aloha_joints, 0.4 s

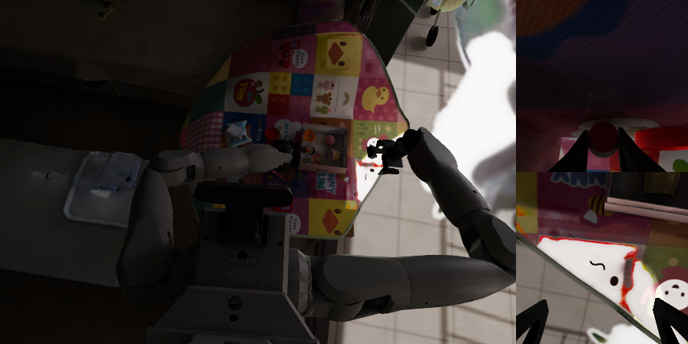R joints -61 -81 83 94 -11 -2 67, 483 -483 148, -2 26 -97, 100 9 0, 89. L joints 55 16 -93 -81 -74 -10 60, 598 -120 19, 58 -7 -81, 12 99 0, 25. Camera -18 -38 1322, 35 2 -94, 6 -100 0
[0.966, 0.279, -1.630, -1.408, -1.295, -0.167, 1.055, 0.28, -1.061, -1.419, 1.444, 1.641, -0.184, -0.040, 1.173, 0.99]

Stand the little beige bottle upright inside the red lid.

[0.976, 0.286, -1.624, -1.429, -1.285, -0.173, 1.072, 0.00, -1.061, -1.419, 1.444, 1.641, -0.184, -0.040, 1.173, 1.00]
